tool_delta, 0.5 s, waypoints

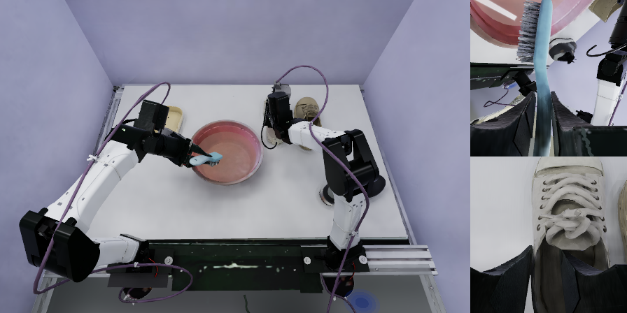R 147 774 636, -1 52 85, 100 7 -3, 28. L -86 635 366, 63 73 25, 39 -58 71, 16. Camera 849, 0 86 50, 100 0 0

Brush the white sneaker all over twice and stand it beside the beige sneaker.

R488495469501490501506 L500499500500500500484
